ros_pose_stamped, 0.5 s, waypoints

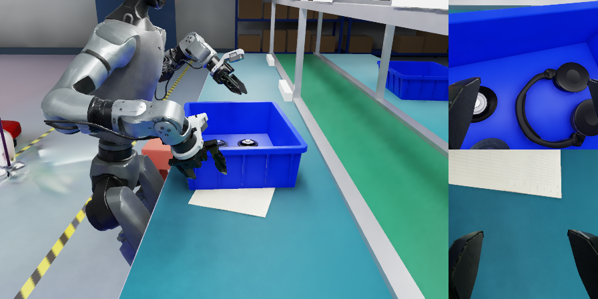R 198 -230 128, 35 47 -81, 94 -21 28, 64. L 252 199 200, 73 -28 -63, -19 -96 21, 82. Camera 281 -927 467, -7 92 -38, 100 7 0
right_pose: {position: {x: 0.1980, y: -0.2295, z: 0.1281}, orientation: {x: -0.718, y: -0.624, z: -0.302, w: 0.066}}
right_gripper: {position: 0.0642}
left_pose: {position: {x: 0.2523, y: 0.1989, z: 0.1995}, orientation: {x: 0.901, y: -0.044, z: 0.410, w: 0.137}}
left_gripper: {position: 0.0818}

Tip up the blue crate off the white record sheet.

right_pose: {position: {x: 0.2083, y: -0.2184, z: 0.1149}, orientation: {x: -0.615, y: -0.750, z: -0.240, w: 0.029}}
right_gripper: {position: 0.0583}
left_pose: {position: {x: 0.2743, y: 0.1497, z: 0.1864}, orientation: {x: 0.909, y: -0.004, z: 0.388, w: 0.152}}
